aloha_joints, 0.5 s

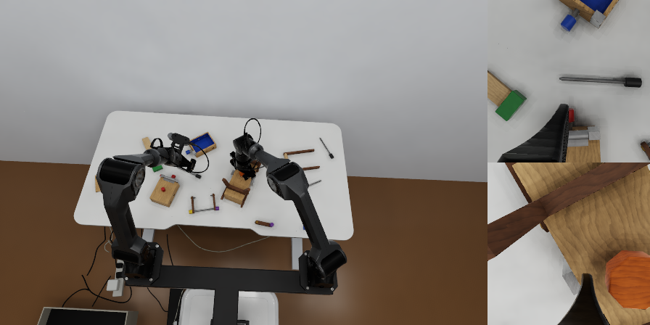R joints 35 144 -110 1 58 81, 388 -23 91, 1 1 -100, -74 -68 -2, 59. L joints -11 109 -53 -9 13 18, 394 231 147, 31 -12 -94, -34 -94 0, 99. Camera -146 -27 1200, 47 0 -89, 5 -100 2
[-0.193, 1.909, -0.929, -0.151, 0.229, 0.312, 1.00, 0.619, 2.508, -1.913, 0.014, 1.005, 1.413, 0.59]

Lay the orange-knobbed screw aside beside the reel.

[-0.193, 1.909, -0.929, -0.151, 0.229, 0.312, 1.00, 0.619, 2.512, -1.916, 0.010, 1.015, 1.425, 0.60]
